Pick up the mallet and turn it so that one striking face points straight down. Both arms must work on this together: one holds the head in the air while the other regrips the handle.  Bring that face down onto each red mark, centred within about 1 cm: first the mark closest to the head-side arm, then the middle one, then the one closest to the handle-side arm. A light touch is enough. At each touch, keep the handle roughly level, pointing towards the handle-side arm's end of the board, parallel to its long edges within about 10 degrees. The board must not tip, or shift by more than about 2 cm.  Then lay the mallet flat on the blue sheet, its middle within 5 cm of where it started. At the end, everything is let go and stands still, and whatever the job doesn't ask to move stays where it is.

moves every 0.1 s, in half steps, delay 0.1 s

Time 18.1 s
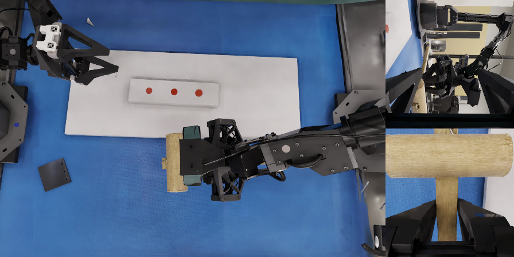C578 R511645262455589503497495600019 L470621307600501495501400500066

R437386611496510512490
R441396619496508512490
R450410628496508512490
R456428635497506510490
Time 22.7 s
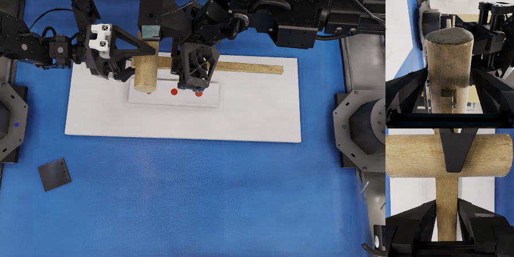C578 R498628307454589503503498600019 L490623309600504498504400500046

R494464501501500508490 L505502491500502500461
R494464501501502508490 L502502491500502500461
R493462500503502510490 L502502491500502500461
R493462500503500510517 L502500491
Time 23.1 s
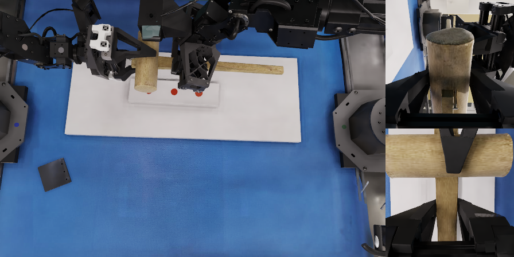C578 R498628307455589503503498600019 L491623309600504498504400500040

R493462500500502510517 L502502491
R493462500500502510514 L502502491
R493462500500500510500 L503500492
R494464501501500508500 L502500491
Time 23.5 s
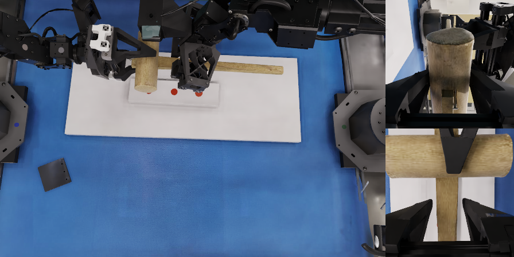C578 R498628307454589503503498600035 L491624309600504498504400500040

R493464502501502508500 L502500491
R493462502503502510500 L502498491
R498462503512500507527 L502498491510504500490
R502460501521502506527 L502498491518504499490
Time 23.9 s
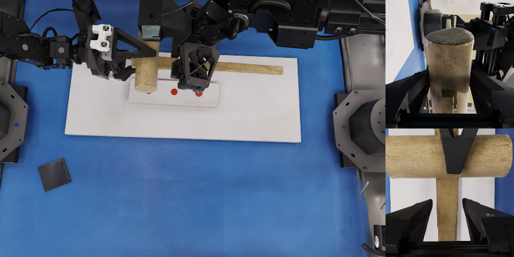C578 R498628308455589504503497600041 L491624309600505498505400499040

R512456497544502501515 L503498492542504497490
R520452487564500499500 L503494492562504495490
R522450484578498497500 L502494494573504493490
R523452487581498497500 L502492494575504492490
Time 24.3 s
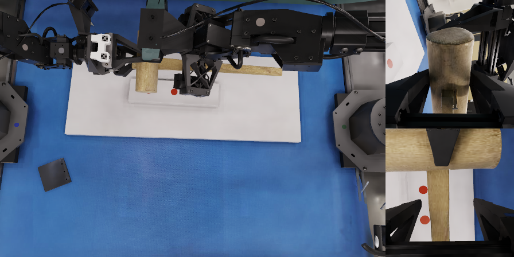C578 R500627309460587529506471595061 L491624309600504498503405470040

R522454491584498496500 L502496494573504493490
R520456493584500496500 L502494494573504493490
R517466491584502496500 L501496496575504495490
R513474490582502495500 L502494494575506495490
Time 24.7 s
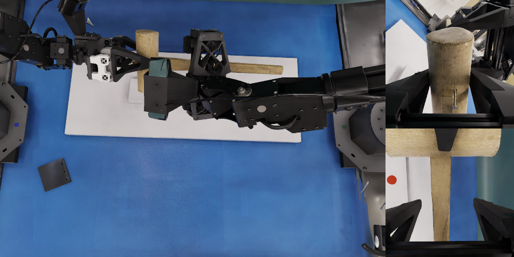C578 R504624308465565567503429570061 L491624309600502497500430428040

R510478490584504496500 L502494494573506493490
R510478490584504496500 L504494498575504492490
R507478490574502499500 L502494501566504493490
R505478491564500502500 L502494501556502496490
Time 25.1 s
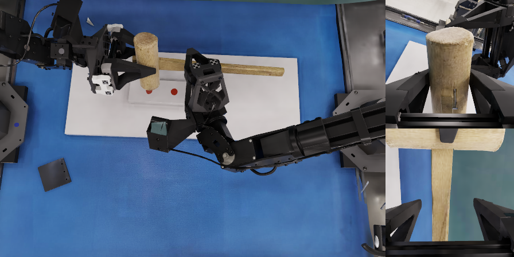C578 R506624308469528591498404529061 L491624308600501495495472404040

R503476492545500504500 L500494503538502496490
R500476493531500506500 L502494501525502497490
R500474493517498508500 L503492500512500497490
R500476493510498507500 L500494500
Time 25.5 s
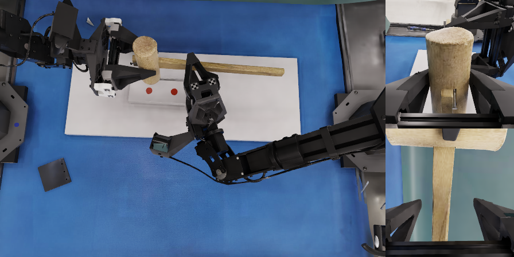C578 R506625308470505595496400504061 L491624308600501494494495400040

R502474491504498508500 L500494500
R502474491501498508500 L501492498
R502476491501498508500 L501492498
R502474491501498508500 L501494498
R502476491501498508500 L501492498
R502476491501498508500 L501492498
R502476491501498508500 L501494498
R502476491501498508500 L501492498
R502474491501498508500 L501494498
R502476491501498508500 L501494498
R502476491501498508500 L501494498
R502476491501498508500 L501494498
R502476491501498508500 L501494498
R502476491501498508500 L501494498
R502476491501498508500 L502492497
R502476491501498508500 L501494496
R502476491501498508500 L501492498
R502476491501498508500 L501494498
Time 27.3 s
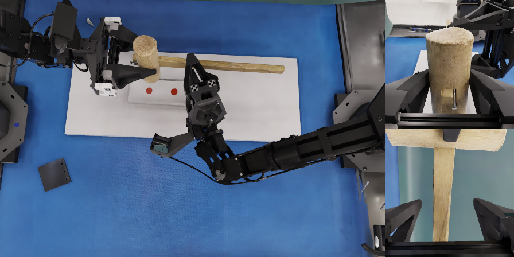C578 R506625308470503595496400502061 L491624309600501495495496400040

R500476490501498508500 L502494497
R500476493502498507500 L500494497
R501480496 L500494497
R501480498 L501494498
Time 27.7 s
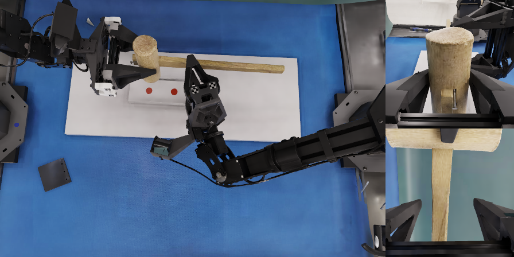C578 R506624307469502595497400501061 L491624309600501495495496400040

R501482498 L501494496
R501482498 L501494496
R501484498 L501494496
R501486498 L500494497
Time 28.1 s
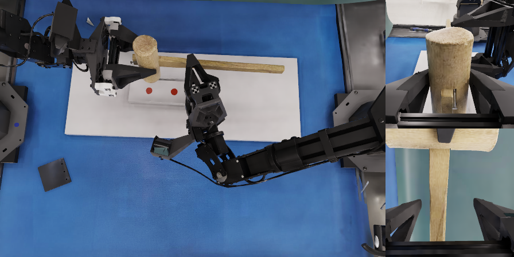C578 R506623307469501595497400500061 L491624309600501495495496400040

R502488501 L501494498
R504494518499500504492 L500496497
R506502535499500504492 L502494497
R507504540499500502485 L502494497
R507502540499502502489 L500494497
R505494526500502503460 L501494498
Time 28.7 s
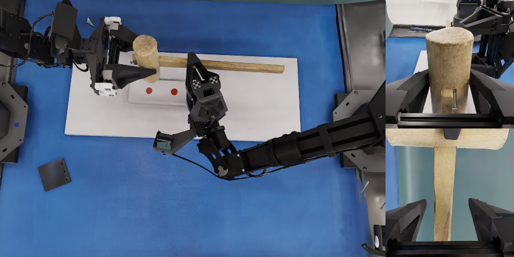C578 R506625310468502595497400501047 L491624309600501495495496400040

R503490515499502504460 L501494498
R504490508500502503469 L500494497
R502488507499502504483 L501494496
R502488507499502504483 L501496496
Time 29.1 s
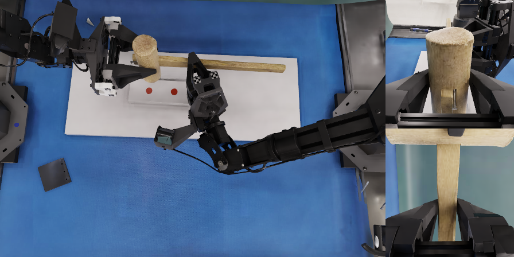C578 R507626312468502595497400501018 L491624309600500495495496400040

R502490507499502504483 L501494496
R502490507 L501496496500502497517
R502488507 L501496496501502498517
R502488507 L500496497501502498514
R502488507 L501498496
R502488507
